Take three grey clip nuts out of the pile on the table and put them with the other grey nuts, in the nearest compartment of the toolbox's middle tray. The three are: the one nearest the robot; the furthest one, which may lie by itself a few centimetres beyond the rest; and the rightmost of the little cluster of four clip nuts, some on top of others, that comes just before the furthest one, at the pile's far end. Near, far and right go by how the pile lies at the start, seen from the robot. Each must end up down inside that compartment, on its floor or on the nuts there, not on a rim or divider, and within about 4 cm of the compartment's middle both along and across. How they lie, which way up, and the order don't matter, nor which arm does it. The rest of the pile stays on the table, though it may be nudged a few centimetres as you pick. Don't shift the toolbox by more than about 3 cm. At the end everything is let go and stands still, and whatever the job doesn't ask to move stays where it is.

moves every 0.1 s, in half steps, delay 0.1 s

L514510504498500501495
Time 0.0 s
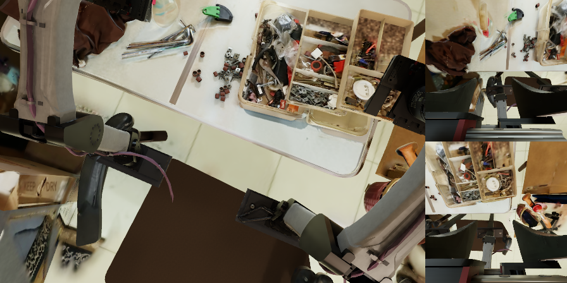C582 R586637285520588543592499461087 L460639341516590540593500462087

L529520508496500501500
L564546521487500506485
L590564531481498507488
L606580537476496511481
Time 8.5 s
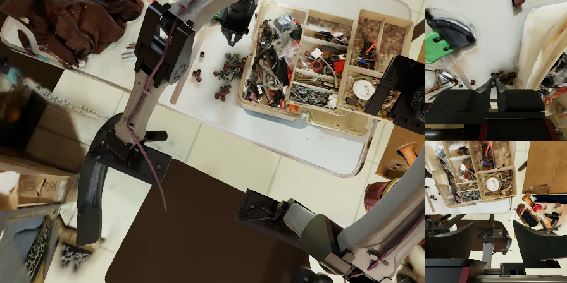C582 R586637285520588543592499461087 L518700356505600505592497462011

L489476499502500499500
L489504497497500503500
L489504499
L489504499
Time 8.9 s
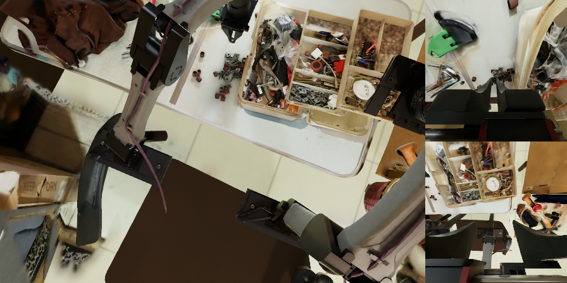C582 R586637285520588543592499461087 L517699356505600506592497462011

L489502497
L489500497
L489500497
L489500499
L489502497
L491500498
L489500497
L491498498
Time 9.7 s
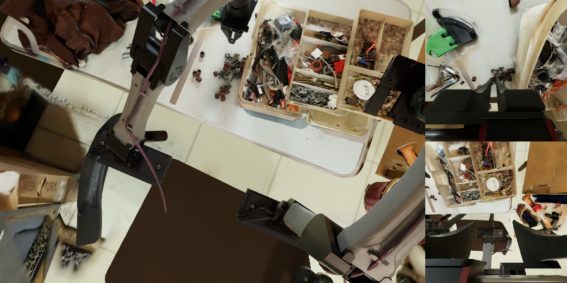C582 R586637285520588543592499461087 L517699355505600505592497462011

L491500498
L489500499
L489498499
L489480499
L491460498502500499500
L495412505507492488500
L501368510512484476500
L518332499515476467500
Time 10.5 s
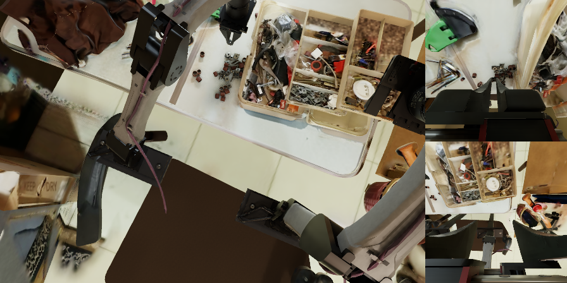C582 R586637285520588543592499461087 L516695353504600501593497463011

L531308491518470460500
L559324465513468459500
L583356439508468460500
L604404412498468465500
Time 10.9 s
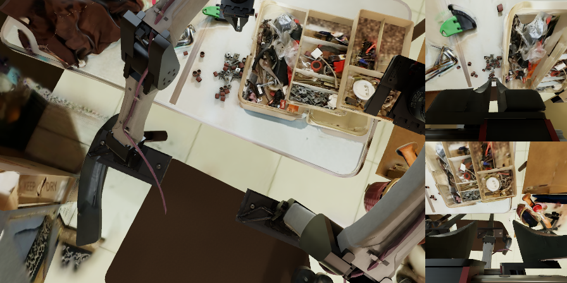C582 R586637285520588543592499461087 L523673350520598509596483476011

L614434395491468469500
L611448394488464472500
L604456398487462475500
L602462398487460477500
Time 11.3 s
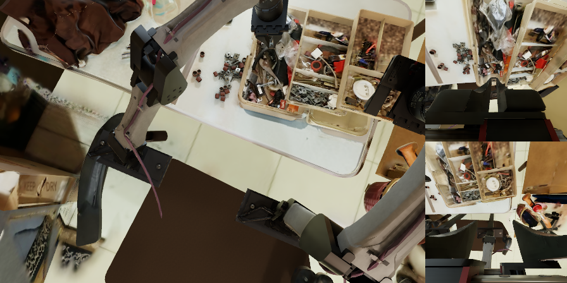C582 R586637285520588543592499461087 L544670333530595507595471489011

L601462401487460477500
L598468404488460479500
L592478414490460480500
L571508436491468490500
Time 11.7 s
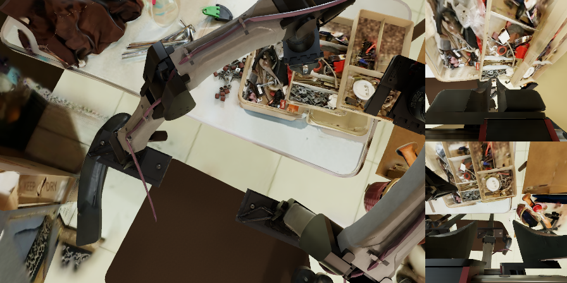C582 R586637285520588543592499461087 L563667315540591505591460505011

L550538457492474502500
L525558487495480512500
L512568505498486515500
L504546513503490510500
